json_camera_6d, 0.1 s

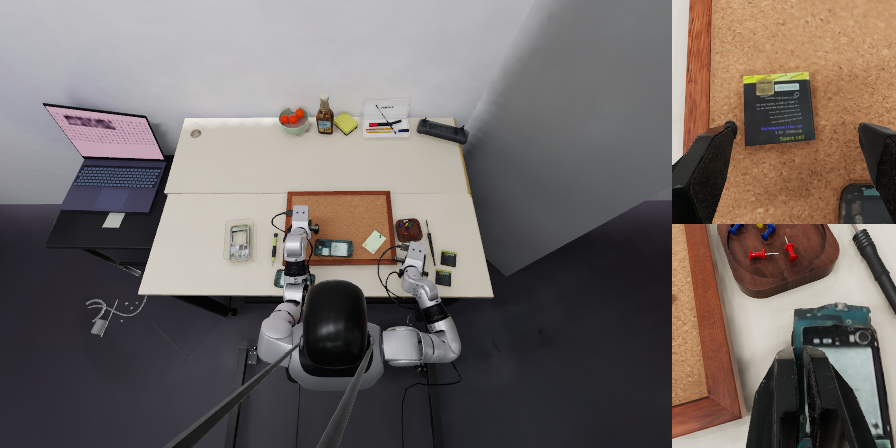R 252 110 1016, 19 -36 91, 97 22 -11, 5. L -107 8 1049, 6 -25 97, 100 1 -6, 70. Camera 1002, -1 -44 -90
{"right": {"position": [0.252, 0.110, 1.016], "rotation": [0.163, -0.906, -0.391, 0.968, 0.223, -0.113], "gripper": 0.005}, "left": {"position": [-0.107, 0.008, 1.049], "rotation": [-0.001, -0.968, -0.250, 0.998, 0.014, -0.056], "gripper": 0.070}}

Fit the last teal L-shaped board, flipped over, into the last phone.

{"right": {"position": [0.252, 0.110, 1.017], "rotation": [0.164, -0.907, -0.389, 0.968, 0.223, -0.113], "gripper": 0.001}, "left": {"position": [-0.113, 0.001, 1.053], "rotation": [-0.017, -0.974, -0.228, 1.000, -0.014, -0.014], "gripper": 0.071}}
